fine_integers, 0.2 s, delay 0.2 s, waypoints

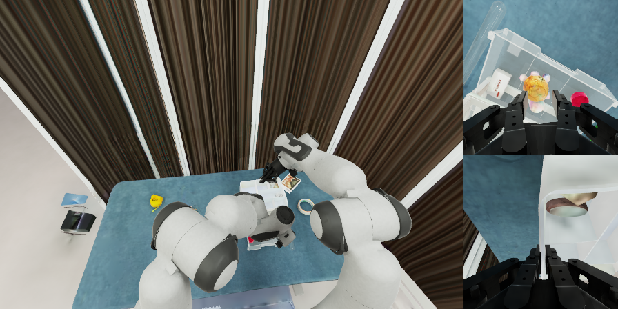R 591 -79 241, -7 62 -78, -99 -12 0, 5. L 375 -99 94, 23 5 -97, -58 81 -10, 34. Camera -70 67 1103, 70 1 -71, -1 -100 -2
59101,-7875,24103,-19520,17301,6795,507,37524,-9916,9448,-9102,27598,-428,3364

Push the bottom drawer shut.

58746,-7935,23286,-19690,17442,6674,0,30364,-7212,9946,-4233,27730,720,2004
